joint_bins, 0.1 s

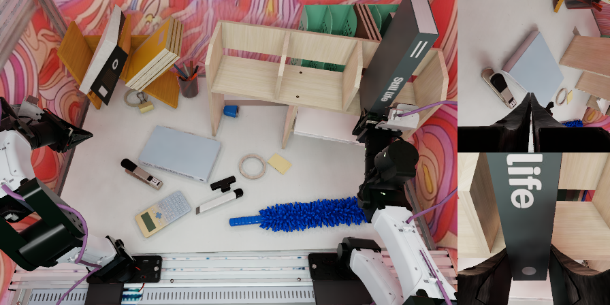R joints -5 47 25 31 7 -1, 332 -358 283, 97 -21 15, -21 -98 1, 38. L joints 38 86 72 -44 41 -18, 332 414 207, 72 -27 -64, 40 -60 70, 0. Camera -112 14 849, 50 0 -86, -1 -100 -1

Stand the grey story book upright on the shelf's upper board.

127 135 126 134 128 128 0 128 128 128 128 128 128 0
